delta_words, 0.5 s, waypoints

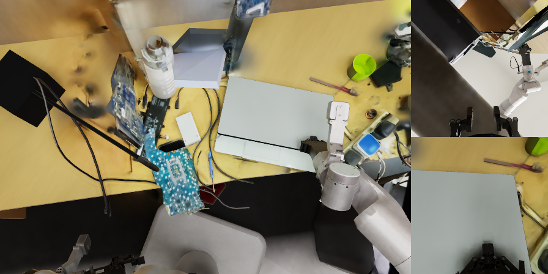R 291 912 213, 8 81 58, 99 -1 -13, 0. L -170 948 -115, 95 19 23, -4 -67 74, 33. Camera 1000, 0 97 24, 100 0 0

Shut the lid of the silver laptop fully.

R left 4 down 42 near 13 tipnear 1 L right 0 open 1
